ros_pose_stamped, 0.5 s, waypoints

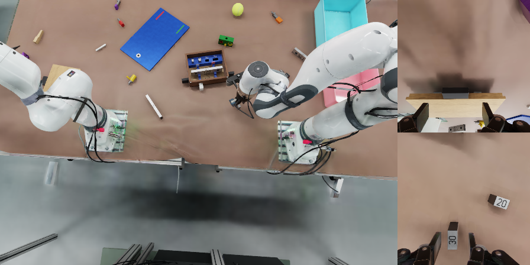R 144 -191 48, 1 -1 -100, 46 -89 1, 39. L 224 920 86, -10 -70 -71, 99 -13 0, 73. Camera -246 9 1035, 22 1 -98, 6 -100 0
right_pose: {position: {x: 0.1438, y: -0.1913, z: 0.0477}, orientation: {x: 0.971, y: 0.238, z: 0.002, w: 0.007}}
right_gripper: {position: 0.0387}
left_pose: {position: {x: 0.2245, y: 0.9200, z: 0.0863}, orientation: {x: 0.694, y: 0.610, z: -0.289, w: 0.251}}
left_gripper: {position: 0.0735}

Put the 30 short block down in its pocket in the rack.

right_pose: {position: {x: 0.1403, y: -0.1889, z: 0.0385}, orientation: {x: 0.972, y: 0.234, z: 0.001, w: -0.001}}
right_gripper: {position: 0.0382}
left_pose: {position: {x: 0.2242, y: 0.9200, z: 0.0862}, orientation: {x: 0.694, y: 0.609, z: -0.290, w: 0.251}}
left_gripper: {position: 0.0739}
